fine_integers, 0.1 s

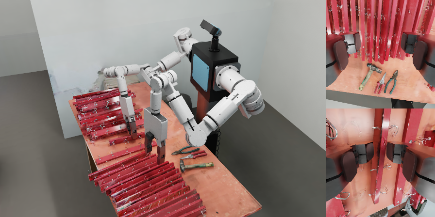R 541 -23 29, -4 42 -91, -9 90 42, 39. L 512 351 174, 4 3 -100, 26 -97 -2, 102. Camera 871 1474 1298, -28 -78 -56, -94 34 0
54051,-2254,2876,1430,-30470,-6676,3897,51211,35077,17389,-30856,-4087,-747,10151

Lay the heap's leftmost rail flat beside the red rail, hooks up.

54129,-2528,2801,1460,-30479,-6623,3991,51095,34884,17322,-30836,-4058,-768,10117
